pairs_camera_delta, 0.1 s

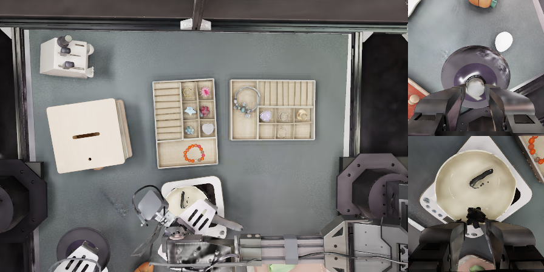R -17 202 784, 9 1 100, 61 -79 -4, 23. L -266 269 724, -8 -7 99, -56 83 1, 25. Camera 868, 7 7 -99

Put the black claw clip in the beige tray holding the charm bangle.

R: position x=-3 y=+1 z=-8 rotation rx=-0.1 ry=-1.0 rz=+0.4 grip=-23 | L: position x=+0 y=+0 z=+0 grip=-25
